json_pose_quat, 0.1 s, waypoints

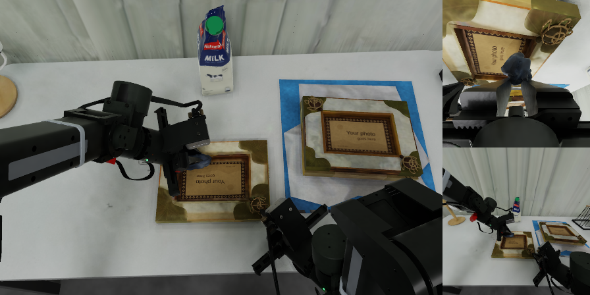R 338 -71 29, 68 57 -46, -65 76 -1, 0. L 439 65 70, 19 -61 -77, 97 23 5, 13. Camera 152 -5 702, 44 3 -90, 3 -100 -2
{"right": {"position": [0.338, -0.071, 0.029], "rotation": [0.490, -0.297, 0.801, 0.174], "gripper": 0.000}, "left": {"position": [0.439, 0.065, 0.070], "rotation": [0.282, 0.590, 0.732, -0.193], "gripper": 0.013}}

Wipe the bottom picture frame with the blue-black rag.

{"right": {"position": [0.331, -0.077, 0.015], "rotation": [0.463, -0.295, 0.819, 0.169]}, "left": {"position": [0.459, 0.103, 0.066], "rotation": [0.269, 0.593, 0.733, -0.195], "gripper": 0.000}}
